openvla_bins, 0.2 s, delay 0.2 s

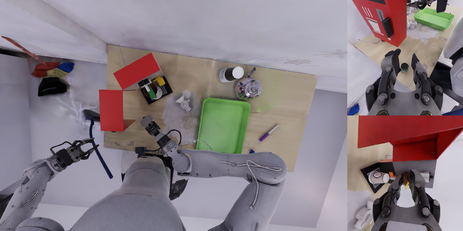R -127 16 685, -66 -75 12, -2 -14 -99, 16. L -371 130 724, 84 -49 22, 46 87 16, 24. Camera 912, 1 18 -98

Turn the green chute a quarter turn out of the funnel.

142 112 123 149 126 144 34 128 128 128 128 128 128 50
